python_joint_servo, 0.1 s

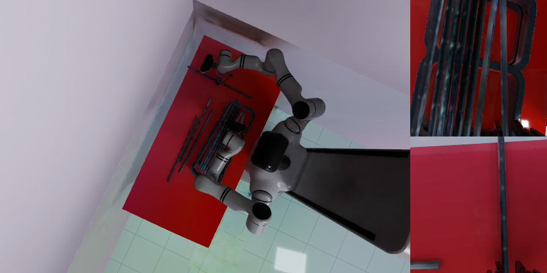R joints 48 82 -118 -53 -111 -83 196, 386 -322 30, 0 0 -100, -3 -100 0, 25. L joints -74 -112 129 94 107 100 -193, 161 1 84, -15 0 -99, -98 -9 15, 24. Camera 302 68 1326, 2 -4 -100, -91 -42 0
right.servo_j([0.842, 1.425, -2.054, -0.927, -1.940, -1.443, 3.420])
right.gripper.move(0.025)
left.servo_j([-1.297, -1.950, 2.252, 1.649, 1.865, 1.740, -3.366])
left.gripper.move(0.024)

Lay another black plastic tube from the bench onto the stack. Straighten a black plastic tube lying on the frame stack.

right.servo_j([0.838, 1.462, -2.066, -0.876, -1.954, -1.401, 3.396])
right.gripper.move(0.026)
left.servo_j([-1.260, -1.970, 2.292, 1.630, 1.899, 1.703, -3.351])
